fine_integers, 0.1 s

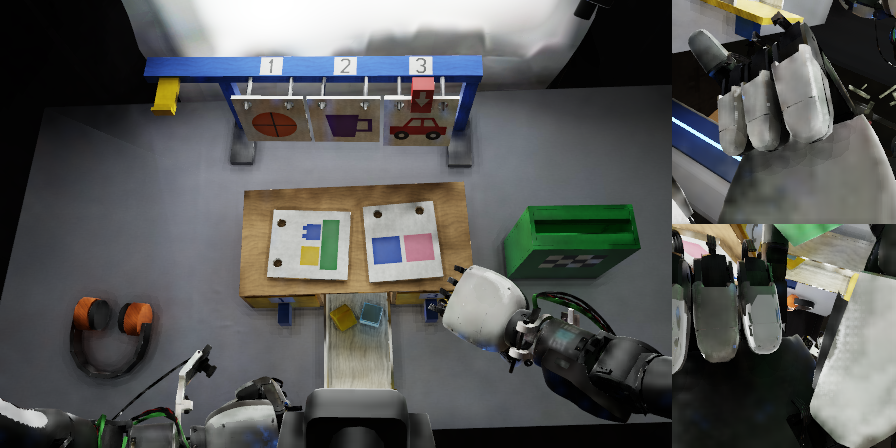R 274 -162 84, -25 15 -96, -66 -75 5, 56, tips 38 115 71, 42 33 77, 26 76 4, 40 74 -8, 53 73 -26. L 171 149 69, -5 -12 -99, -7 -99 13, 31, tips 36 -102 71, 36 -45 73, 20 -73 12, 33 -72 -2, 47 -71 -16. Camera 145 -4 862, 35 6 -93, -1 -100 -7
27361,-16240,8407,-28519,10896,4481,5575,3819,11488,7059,4197,3301,7729,2608,7582,422,3966,7360,-823,5304,7318,-2595,17136,14871,6897,30120,-1033,-743,3069,3629,-10170,7087,3590,-4476,7304,1992,-7272,1189,3324,-7170,-210,4727,-7119,-1551

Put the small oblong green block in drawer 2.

27307,-12991,9662,-29018,9698,5175,1277,3814,11522,7061,4197,3299,7729,2608,7582,422,3966,7360,-823,5302,7318,-2596,19102,18746,6977,30540,-1540,-1070,2781,3627,-10197,7093,3589,-4446,7314,1992,-7272,1189,3324,-7170,-210,4727,-7119,-1551
